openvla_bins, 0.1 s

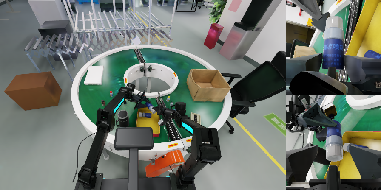R 95 100 875, -76 -18 62, 58 23 78, 64. L 43 71 925, 89 40 24, -46 78 42, 39. Camera 870, 3 -69 -72

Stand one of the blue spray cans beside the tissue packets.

128 128 128 128 128 128 189 128 128 128 128 128 128 74
